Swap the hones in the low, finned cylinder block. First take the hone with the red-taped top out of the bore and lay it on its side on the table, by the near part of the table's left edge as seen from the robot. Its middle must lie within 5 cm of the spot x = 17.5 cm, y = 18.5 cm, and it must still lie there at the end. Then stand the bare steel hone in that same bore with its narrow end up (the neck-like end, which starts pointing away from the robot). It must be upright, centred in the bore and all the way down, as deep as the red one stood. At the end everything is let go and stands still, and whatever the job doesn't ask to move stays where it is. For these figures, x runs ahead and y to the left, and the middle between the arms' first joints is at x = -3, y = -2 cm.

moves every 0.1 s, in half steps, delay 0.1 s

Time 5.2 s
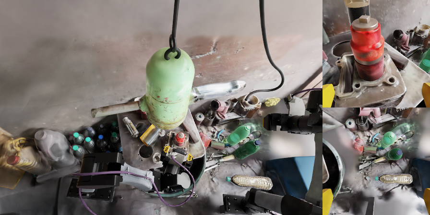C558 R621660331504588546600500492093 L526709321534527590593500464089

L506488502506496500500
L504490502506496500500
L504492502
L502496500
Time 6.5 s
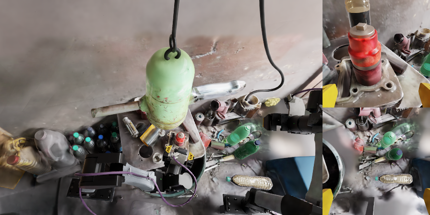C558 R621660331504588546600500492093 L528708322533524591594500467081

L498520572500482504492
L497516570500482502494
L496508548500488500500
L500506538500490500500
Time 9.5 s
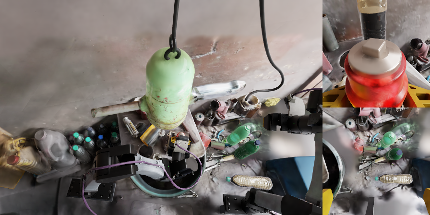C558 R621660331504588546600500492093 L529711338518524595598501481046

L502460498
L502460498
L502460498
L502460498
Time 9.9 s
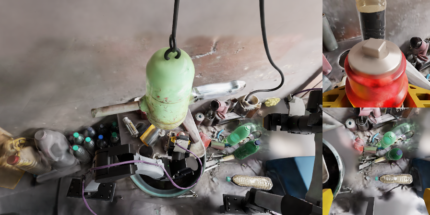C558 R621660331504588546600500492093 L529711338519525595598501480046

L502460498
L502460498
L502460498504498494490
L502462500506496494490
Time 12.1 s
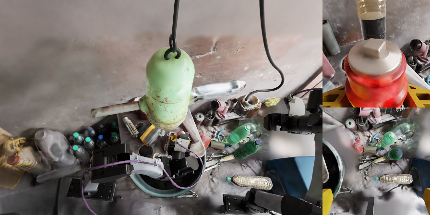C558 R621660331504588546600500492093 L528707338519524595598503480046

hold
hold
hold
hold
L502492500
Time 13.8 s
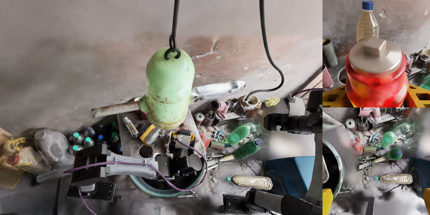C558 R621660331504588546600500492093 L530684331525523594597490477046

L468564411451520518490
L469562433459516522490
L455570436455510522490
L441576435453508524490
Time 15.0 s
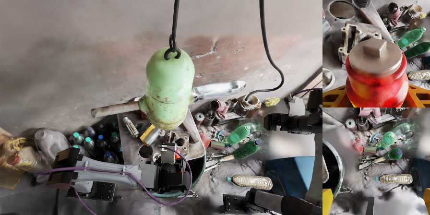C558 R621660331504588546600500492093 L519693307538564567592465481046

L389602475458490542490
L383602482454486540490
L367606487448482539490
L381594486460486540490
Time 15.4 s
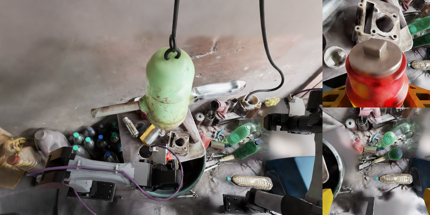C558 R621660331504588546600500492093 L510699305534575556593463493046

L383594484456486540490
L383598482452486538490
L371602488444482537490
L387590486454488538490
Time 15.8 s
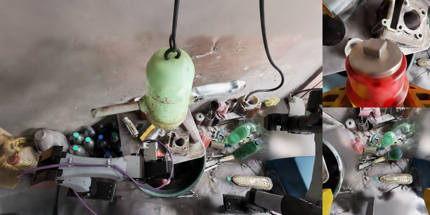C558 R621660331504588546600500492093 L501704308529583547593463507046

L391588479450488537490
L393588475444488533490
L381594480433484531490
L379592486431482529490
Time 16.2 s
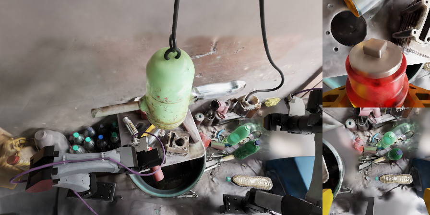C558 R621660331504588546600500492093 L492708313524589538591466524046

L385588480427486528490
L394584471423490524490
L400580465419492520490
L410576460415492516490
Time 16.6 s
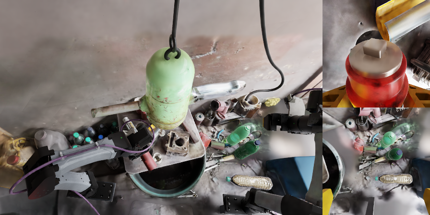C558 R621660331504588546600500492093 L481712324520594527584469546046

L419576450413496514490
L441570433416502512490
L460556426424506508490
L476542427430506501490
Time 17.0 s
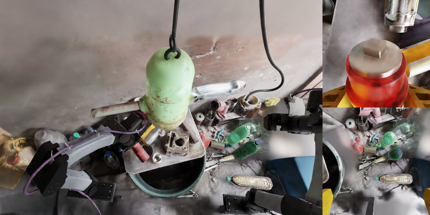C558 R621660331504588546600500492093 L470718332515598515578479560046

L482540429432504499490
L478542427432502501490
L480542421434504501490
L486538411436506501490
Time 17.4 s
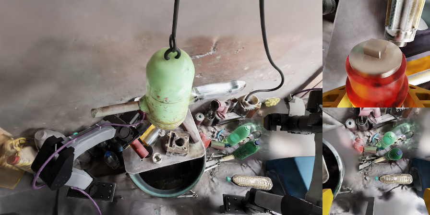C558 R621660331504588546600500492093 L469720337516598511575481563046

L487540407436508499490
L487542405436506499490
L485548407436506501490
L487546407438506501490
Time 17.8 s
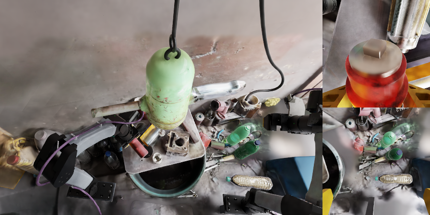C558 R621660331504588546600500492093 L468721338516598508574483565046

L491542406440506499490
L493536404442506499490
L493534404442508499490
L491534402440508499490
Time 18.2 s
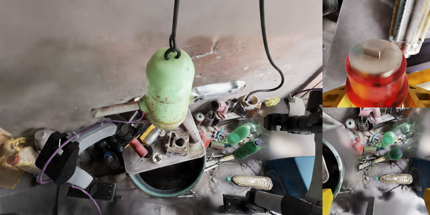C558 R621660331504588546600500492093 L468722338515599508574484565046

L491534402440508499490
L491530404444506499490
L492518410450504498490
L492508416456502498490
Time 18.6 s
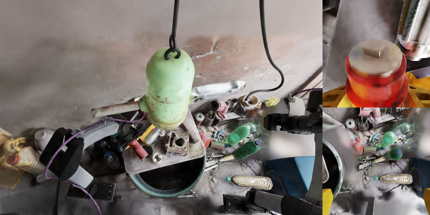C558 R621660331504588546600500492093 L468726336515599500575488565046

L490504424462502498490
L489502434466500500490
L489502442472500501490
L488502453476500503490
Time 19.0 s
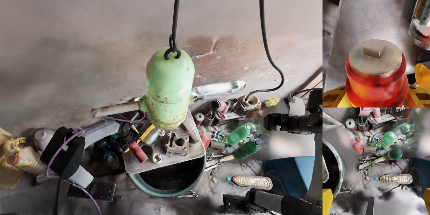C558 R621660331504588546600500492093 L468726332517598491576492565046

L488502461482500505490
L489504471486500505490
L491504480490500504490
L493504486494500502490
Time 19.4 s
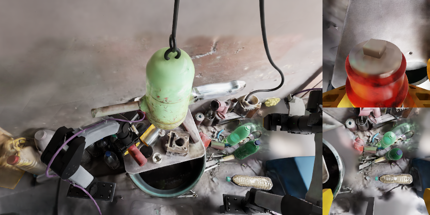C558 R621660331504588546600500492093 L468726328517597484576497565046

L496504492
L496502496
hold
hold
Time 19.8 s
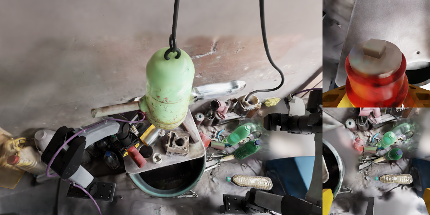C558 R621660331504588546600500492093 L467726326516597482576499565046

hold
L500510502
L502520504
L502518506
L504520510
L507518514508500496490
L509520514508500496490
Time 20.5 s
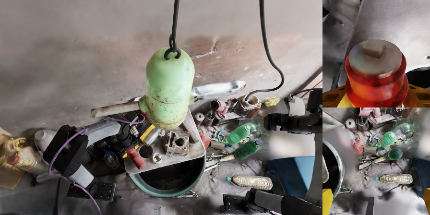C558 R621660331504588546600500492093 L466729325515597480576502565046

L507522514506500498490
L509518516506500498490
L509516516506500498490
L507516514506500498490
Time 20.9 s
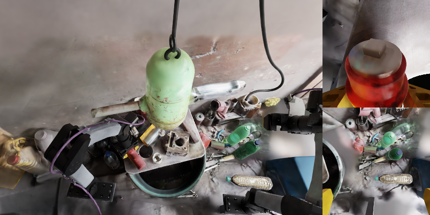C558 R621660331504588546600500492093 L466732325515597480576502565046

L507514512506500498490
L504510510506500498490
L504508510
L504508510
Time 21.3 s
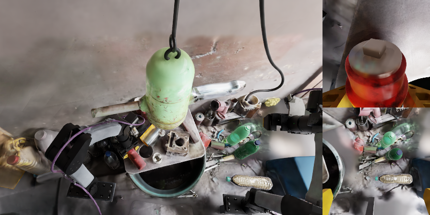C558 R621660331504588546600500492093 L466733325515597480576502565046

L504508510
L504508510506500498514
L504508510506500498505
L504508510
L498506510506500504500
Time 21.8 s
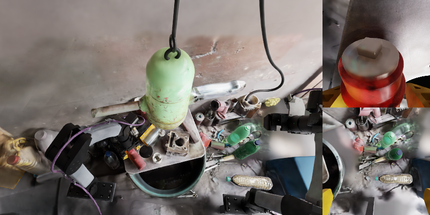C558 R621660331504588546600500492093 L467733325517596480576500565052

L496504510504500504500
L496502510504500504500
L496502510504500504500
L496502510504500504518
L496502508504500504518
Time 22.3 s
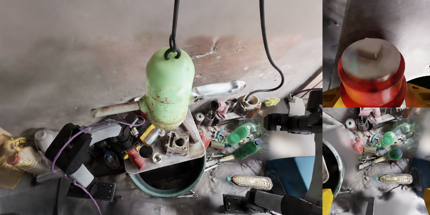C558 R621660331504588546600500492093 L468733326518596481576499565054

L494502504502500504510
L494502498
L494500496
L496500496
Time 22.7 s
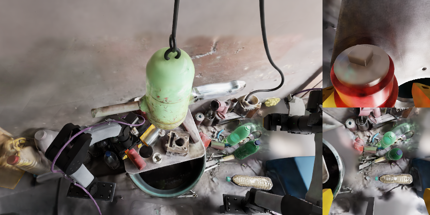C558 R621660331504588546600500492093 L468733327518597483576497565068

L496500494
L496500494
L498498494
L498500494
L498500496
L498498496
hold
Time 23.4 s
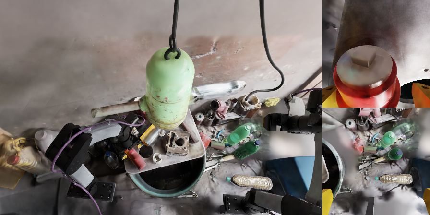C558 R621660331504588546600500492093 L467734327517597483576498565068

hold
hold
hold
hold
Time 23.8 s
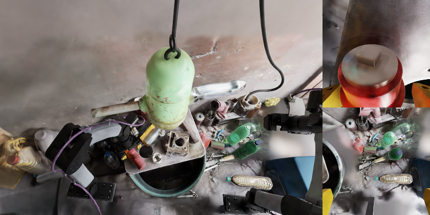C558 R621660331504588546600500492093 L467734326516597482576499565068

L494486498498500502500
L488472493494502504500
L484448507498504502500
L483428521502506500500
L482426547512510497500
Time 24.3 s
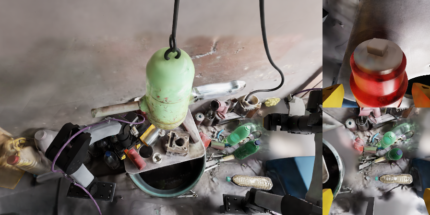C558 R621660331504588546600500492093 L466730326514597479576503565068

L483430561518512497500
L485446559518514497500
L485460567518514499500
L488474575518514499500
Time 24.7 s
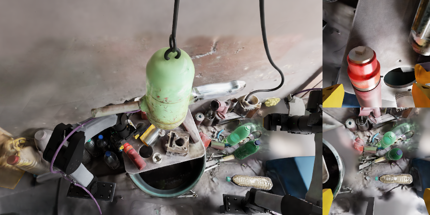C558 R621660331504588546600500492093 L464721336516598486578496563068

L488484583518514499500
L488496579516512501500
L492500573516512501500
L495500564514510499500
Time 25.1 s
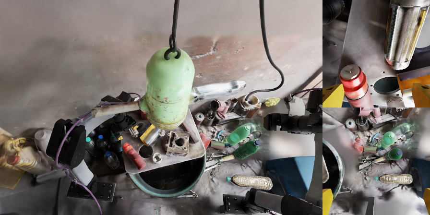C558 R621660331504588546600500492093 L462718348516598492580492560068

L497500560514508499500
L499500554514506497500
L500498548514506497500
L500498544512504497500
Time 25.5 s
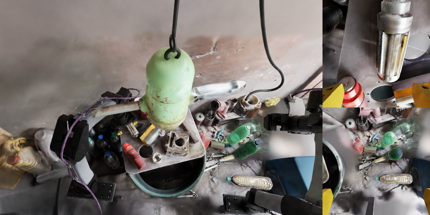C558 R621660331504588546600500492093 L461719354515599494581491558068

L502498544512504497500
L502500544512504497500
L502500542512504499500
L502500542512502499500
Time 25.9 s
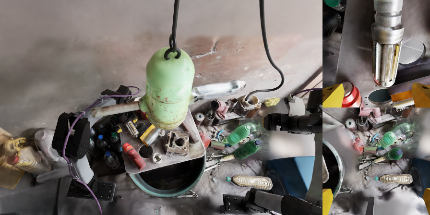C558 R621660331504588546600500492093 L461719357516599496581490557068

L502500538512502497500
L502500532512502497500
L501500528510502498500
L503500526510502498500
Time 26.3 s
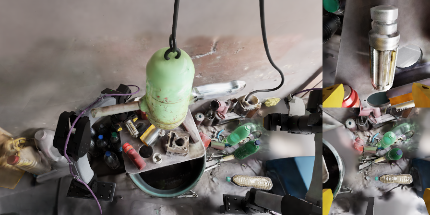C558 R621660331504588546600500492093 L461719359515599497581489557068

L505500526510502498500
L505498526510502498500
L505498522510502498500
L503498516508502500500
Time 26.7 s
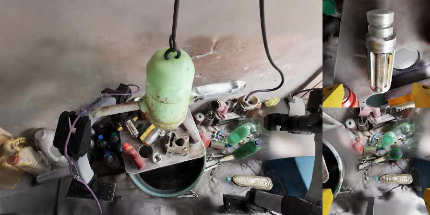C558 R621660331504588546600500492093 L461719360516599498582488556068

L500500508
hold
hold
hold
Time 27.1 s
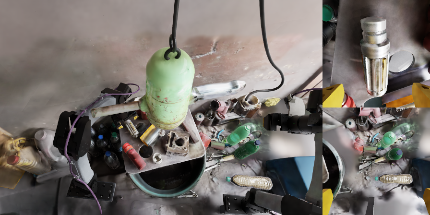C558 R621660331504588546600500492093 L461719362516599501582486555068

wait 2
L504510496
L508520494500500498500
L511538489500502498494
L513558481498502498494
L513566479496500500494
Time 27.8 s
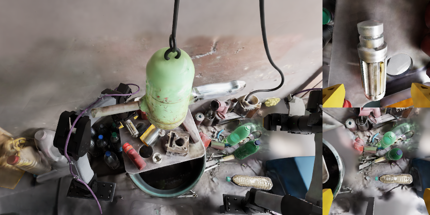C558 R621660331504588546600500492093 L461720363517599503582484555064

L515566481
L517550485
L513542489496500500500
L511538489
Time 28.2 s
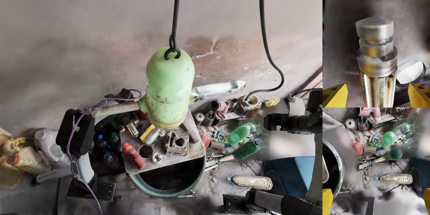C558 R621660331504588546600500492093 L462728362516599502583485554060

L509534486494498500500
L507530482494498500500
L507526482492498500500
L505522480492498500491
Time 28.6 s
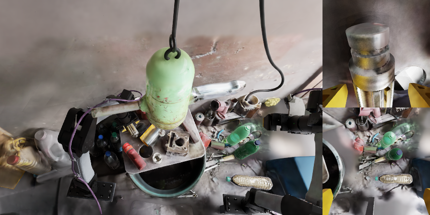C558 R621660331504588546600500492093 L463731363517599503583484554060

L505522480492498500491
L505516480494498500495
L505516480494498500500
L505516478492498500500
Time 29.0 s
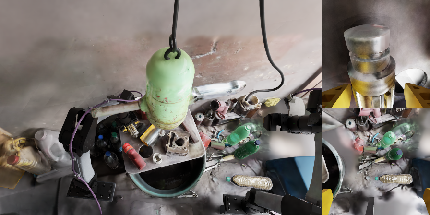C558 R621660331504588546600500492093 L463731363517599503583484554052

L505516476492498500500
L503512480492498500500
L501510486
L500504494498498500495
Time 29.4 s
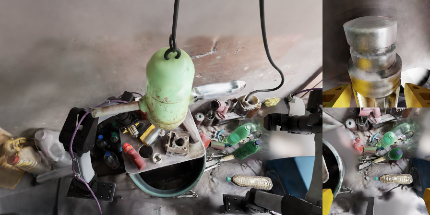C558 R621660331504588546600500492093 L464733361516599501583486554052

L500502496
hold
hold
hold
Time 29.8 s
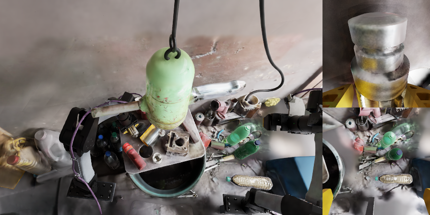C558 R621660331504588546600500492093 L463734360516599500582487555047

hold
L502498502500500500460
L502498502500500500460
L500498500500500500460
L500498500500500500460
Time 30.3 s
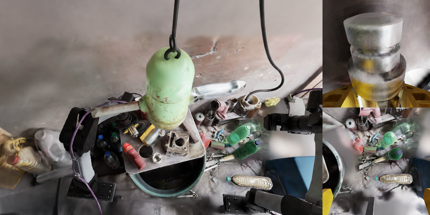C558 R621660331504588546600500492093 L464734361516599501582486555041

L500498500500500500460
L500490500
L500484500
L500478500
L502472502
L500472502
L502472502
L502472504
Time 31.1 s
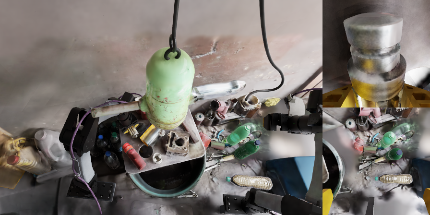C558 R621660331504588546600499492093 L464734360516599500582487555041

L502472506
L502472506
L502472508
L504474510
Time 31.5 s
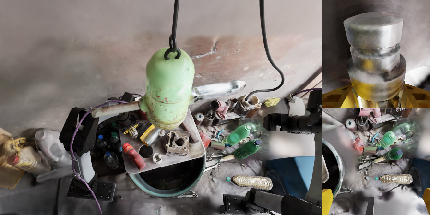C558 R621660331504588546600499492093 L463733359515599498583489555041

L507474516508500496490
L507478518508500496490
L507482514508500496490
L504484510508500496490
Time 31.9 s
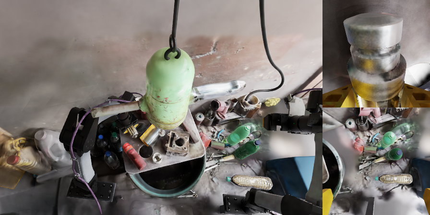C558 R621660331504588546600499492093 L463732360515599498583489555041

L502488506506500498490
L502490506
L502496504
hold
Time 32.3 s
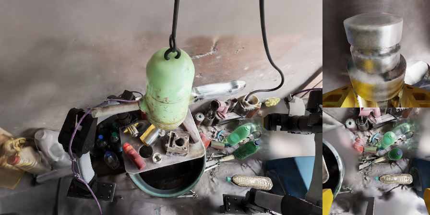C558 R621660331504588546600499492093 L464730360516599500582487555041

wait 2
L502502504502488498490
L502502506502476498490
L502502504500464498490
L502504502500456500490
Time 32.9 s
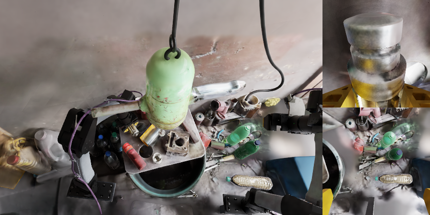C558 R621660331504588546600499492093 L464730361516599501579486560041

L502506496498452500490
L500510494498448502490
L500510492498446502490
L498510496500446502490
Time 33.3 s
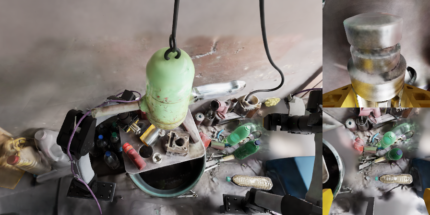C558 R621660331504588546600499492093 L465729362517598505563485576041

L498510498500446502490
L496508500500446502490
L498510500502450502490
L498510500502454502490
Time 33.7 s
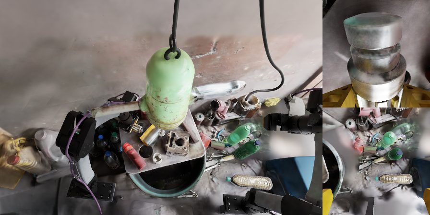C558 R621660331504588546600499492093 L466729361516598508543486589041

L498516500502466502490
L498520500502476502490
L496526500502486504490
L494530500502492504490
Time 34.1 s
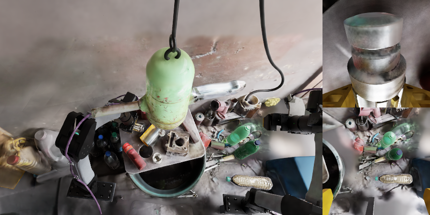C558 R621660331504588546600499492093 L467729361515598511528485595041

L494526500502496504490
L492528498
L492530494498498506490
L492528494498500506504
